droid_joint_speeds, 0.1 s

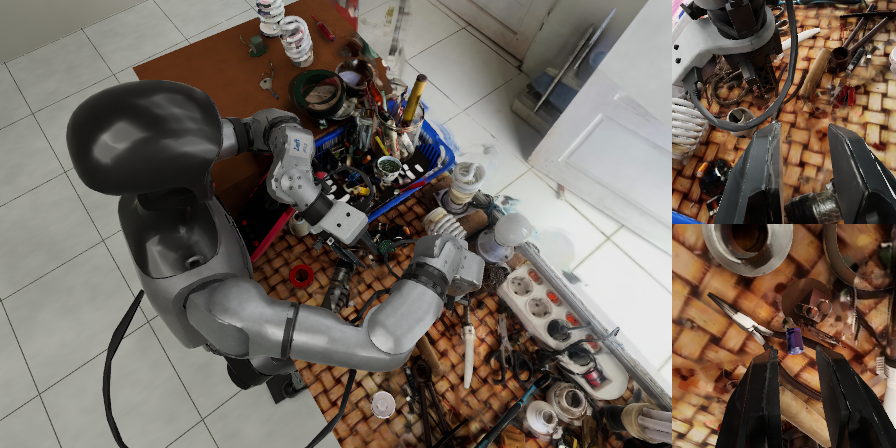R joints -82 -55 72 22 38 72 52, 317 -219 47, 1 4 -100, 68 -73 -2, 20. L joints -80 20 -43 -22 -111 69 57, 218 -125 175, 35 -74 -57, -93 -34 -14, 25. Camera 63 -292 778, 21 36 -91, 86 -51 0

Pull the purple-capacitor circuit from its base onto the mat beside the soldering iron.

[-0.35, -0.28, 0.21, -0.25, -0.02, 0.13, 0.37, 0.50, 0.00, 0.00, 0.00, 0.00, 0.00, 0.00, 0.00, 0.68]
